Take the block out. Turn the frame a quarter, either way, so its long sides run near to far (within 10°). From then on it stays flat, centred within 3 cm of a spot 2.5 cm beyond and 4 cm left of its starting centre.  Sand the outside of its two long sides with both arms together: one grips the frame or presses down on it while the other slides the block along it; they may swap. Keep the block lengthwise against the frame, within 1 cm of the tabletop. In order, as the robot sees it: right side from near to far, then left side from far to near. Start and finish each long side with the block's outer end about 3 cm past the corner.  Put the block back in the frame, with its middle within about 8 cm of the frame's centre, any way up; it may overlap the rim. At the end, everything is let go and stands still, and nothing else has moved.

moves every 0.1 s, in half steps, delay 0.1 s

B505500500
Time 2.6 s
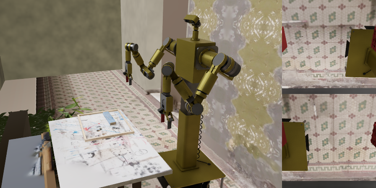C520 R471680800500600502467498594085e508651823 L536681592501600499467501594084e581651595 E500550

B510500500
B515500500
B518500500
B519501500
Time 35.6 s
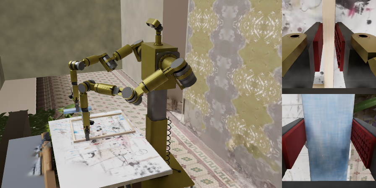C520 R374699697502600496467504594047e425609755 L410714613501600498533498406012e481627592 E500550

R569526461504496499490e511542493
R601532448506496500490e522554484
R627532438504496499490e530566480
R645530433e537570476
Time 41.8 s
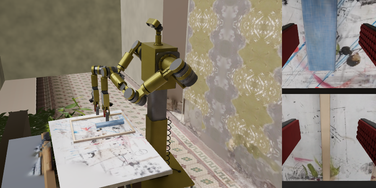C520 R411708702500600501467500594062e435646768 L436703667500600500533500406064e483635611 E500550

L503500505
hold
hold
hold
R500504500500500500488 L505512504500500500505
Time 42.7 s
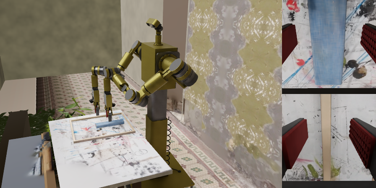C520 R411709702500600501467499594047e435646767 L439707669500600499533499406068e485638613 E500550

R501510498 L514528509
R501508498 L510520507
R502504501502500501493 L505518504500498500496
R502504501502500501493 L500518500
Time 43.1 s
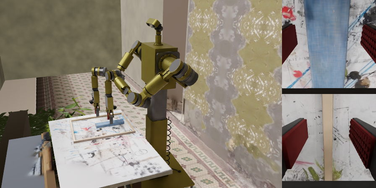C520 R412711701500600502467499594046e435647767 L441712671500600500534500406068e487643615 E500550

R501506498500500500493 L501510498500500500460
R501510498 L500504500500500500460
R500510500 L500502500500500500460
R500508500 L500500500500500500460
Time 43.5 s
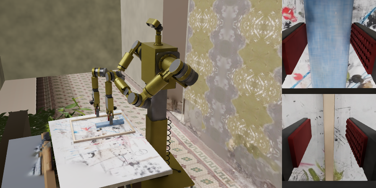C520 R412712701500600502467498594039e435647767 L441713671500600500534500406047e488643615 E500550

R500508500500500500490 L500490500500500500460
R500508500500500500490 L500482500500500500460
R500506500500500500493 L500480500
R499504502 L499480502
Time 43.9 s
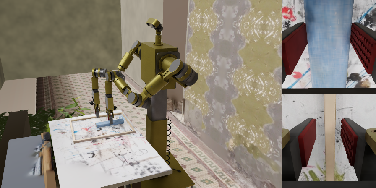C520 R412713701500600502467499594027e436647767 L441711670500600499534500406047e487643615 E500550

R499504502 L499482502
R500506500 L498484499
R500506500 L498486499
R500504500 L500488500
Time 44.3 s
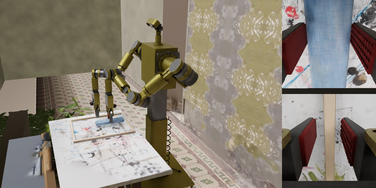C520 R412714701500600502467498594027e436648767 L441708670500600500534500406047e486641615 E500550

L500490500
R500504500 L500490500
R500504500 L500490500
L500492500
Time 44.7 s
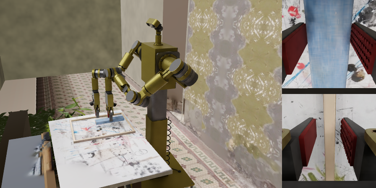C520 R412714701500600502467498594027e436648767 L441705670500600500534500406047e486640614 E500550

R500502500 L498494499
R500504500 L500494500
R500504500500500500472 L500494500
R500502500500500500472 L499494502
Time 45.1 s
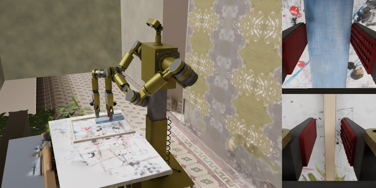C520 R412714701500600502467498594023e436648767 L441704670500600500534500406047e485639614 E500550

R500500500500500500481 L498494499
R500502500500500500488 L498496499
R500502500500500500488 L500496500
R500500500500500500488
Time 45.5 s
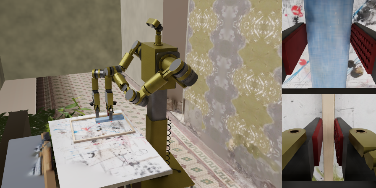C520 R412714701500600502466499594012e436648767 L441703670500600500534500406047e484638614 E500550

R500496500 L500492500
R500494500 L500488500
R500496500 L498492499
hold
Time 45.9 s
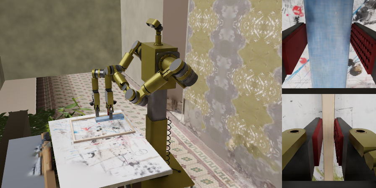C520 R412714701500600502467498594012e436648767 L441701670500600500534500406047e484637614 E500550

hold
hold
L492506487e496496492
L468514448499502497490e495492471
L439522394495502496490e489486448
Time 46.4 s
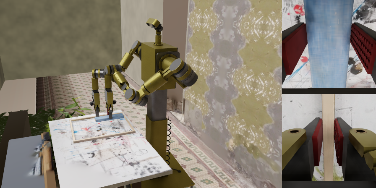C520 R412714701500600502467498594012e436648767 L440701668500600500533500406047e483636612 E500550

L418524350495500496490e490480427
L412520316e491474411
L413508300e495468404
L422496299502496501490e499462410
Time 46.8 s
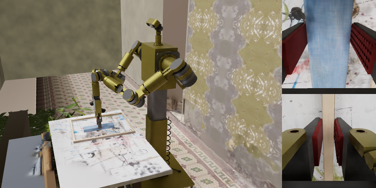C520 R412714701500600502467498594012e436648767 L423706636503600498531497405047e482631597 E500550

L436488318503496503490e503464419
L454484353503496505490e506470437
L476488410e504480461
L492496466e502492486
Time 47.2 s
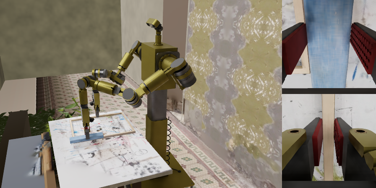C520 R412714701500600502467498594012e436648767 L411704601501600499533499406047e482625581 E500550

L498500493
hold
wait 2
L498510506
L496520513
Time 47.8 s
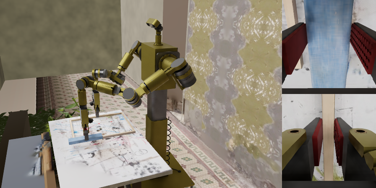C520 R412714701500600502467498594012e436648767 L411704599501600500534499406047e483624580 E500550

L495524515
L495524515
L495524515
L494524517
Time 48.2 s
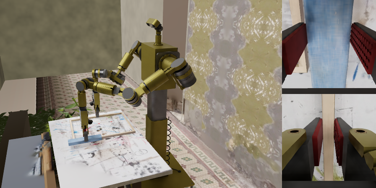C520 R412714701500600502467498594012e436648767 L409708603500600500534500406047e482625584 E500550

L498518512
L496510511
L493508517
L506506513
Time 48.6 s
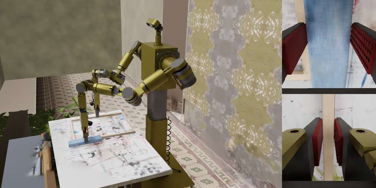C520 R412714701500600502467498594012e436648767 L409711605501600499533499406047e481625586 E500550

L521504507
L518506504
L519504506
L524502510
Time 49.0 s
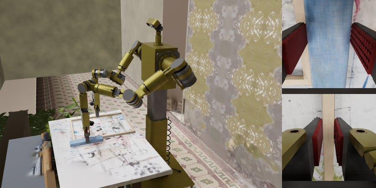C520 R412714702500600502467498594012e436648767 L412711606500600499533499406047e483629584 E500550

L528502511
L528502511
L526502510
L527502509
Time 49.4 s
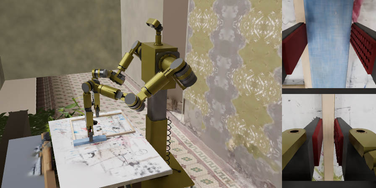C520 R412714702500600502466498594012e436648767 L417711608500600499534499406047e486633581 E500550

L528502511
L520502509e514526502
L520502509e513528504
L525502512
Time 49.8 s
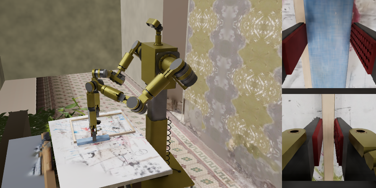C520 R412714702500600502466498594012e436648767 L421711610500600498534498406047e488637580 E500550

L528502511
L528502511
L526502510
L525502512
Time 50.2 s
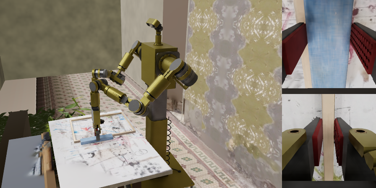C520 R412714702500600502466498594012e436648767 L427711612500600499534499406047e491642579 E500550

L528502511e517528505
L520502509e514526509
L520504511
L525502512
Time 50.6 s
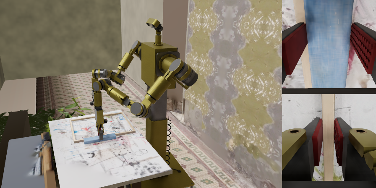C520 R412714702500600502466498594012e436648767 L432711613500600498534498406047e494646580 E500550

L527502513
L528502511
L528502511
L527502513
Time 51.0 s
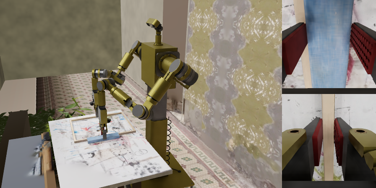C520 R412714702500600503466498594012e436648767 L438711616500600498534498406047e497650580 E500550

L525502512e517526512
L520502509e514524515
L522502511
L526500510
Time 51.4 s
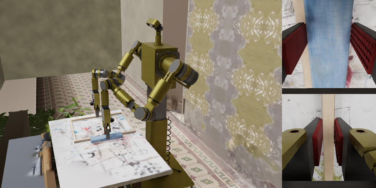C520 R412714702500600502466498594012e436648767 L442711617500600498534498406047e500653581 E500550

L527502513
L527502513
L528502511
L526502510e519524514
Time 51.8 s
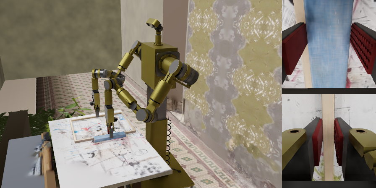C520 R412714702500600503466498594012e436648767 L448711619500600498535498406047e502656581 E500550

L526502510e519526519
L523502514
L524502512
L526500510
